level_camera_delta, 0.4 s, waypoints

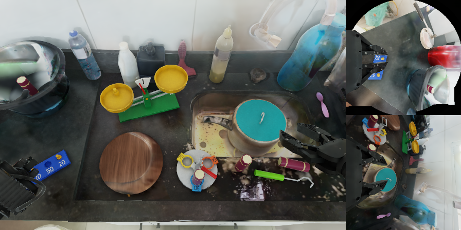R 339 536 259, -29 57 77, 93 0 36, 57. L -439 610 175, -49 77 41, 64 0 77, 26. Camera 691, 0 87 50, 100 0 0

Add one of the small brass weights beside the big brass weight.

R500500500500500500501 L495542506500500500499
